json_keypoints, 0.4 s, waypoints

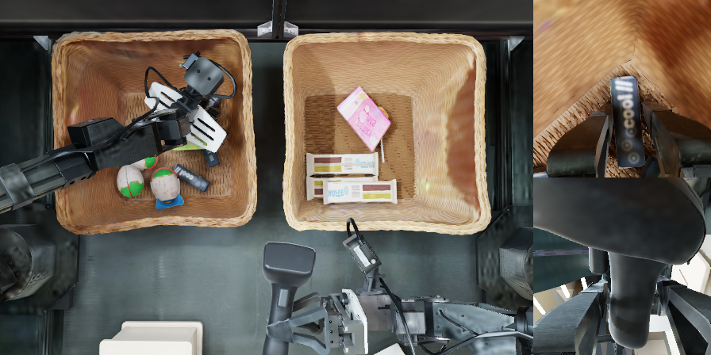R -53 9 240, -1 100 -2, -1 -2 -100, 38. L 285 130 16, 41 -30 -86, -59 -81 1, 22. Camera 115 20 801, 5 0 -100, 1 -100 0
{"right": {"points": [-51.1, -111.3, 242.1, -52.4, 9.2, 268.8, -52.7, 8.2, 211.3]}, "left": {"points": [235.6, 166.3, 119.1, 272.7, 112.9, 16.1, 297.1, 146.6, 15.8]}}

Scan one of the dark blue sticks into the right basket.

{"right": {"points": [-50.8, -111.3, 242.3, -52.3, 8.9, 250.1, -52.5, 8.5, 230.1]}, "left": {"points": [178.8, 176.0, 261.6, 218.9, 122.0, 161.7, 232.2, 136.9, 161.0]}}
